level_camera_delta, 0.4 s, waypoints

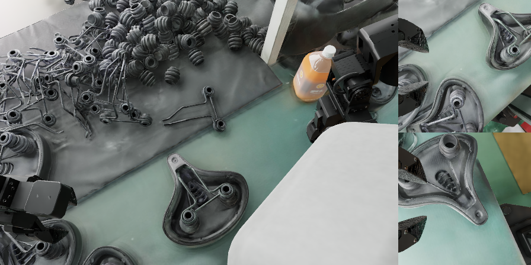R 337 738 315, 18 98 -12, -97 16 -18, 55. L -267 644 100, 25 97 -4, -14 0 -99, 50. Camera 873, 0 91 41, 100 0 0

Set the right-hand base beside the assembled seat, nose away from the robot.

R510555493499501501499 L500500500500500500499
